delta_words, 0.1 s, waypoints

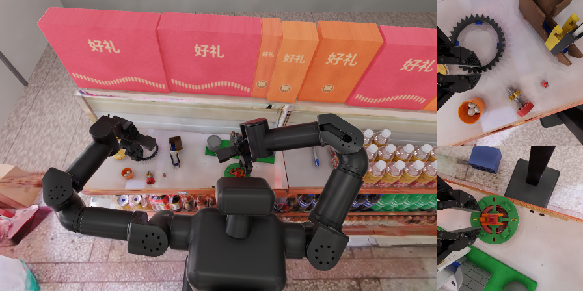R 125 1017 508, 3 100 1, -32 0 95, 32. L -370 1050 583, -1 100 -1, -39 -1 -92, 14. Camera 1088, 1 85 53, 100 -1 0

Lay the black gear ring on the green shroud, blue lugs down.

R right 0 tipaway 0 open 1 L right 1 up 3 away 1 tipaway 0 close 12
